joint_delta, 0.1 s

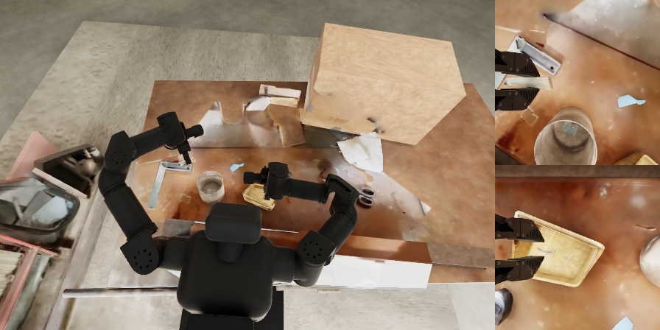R joints -72 -42 88 -123 -10 81 63, 398 -131 77, 1 1 -100, 100 2 1, 26. L joints -120 40 -128 -88 62 61 -46, 509 282 169, 0 0 -100, -87 -50 0, 20. Camera -150 -45 1297, 51 2 -86, 8 -100 2

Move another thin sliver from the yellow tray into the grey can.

R510497500507502499493501 L500500500500500500500480
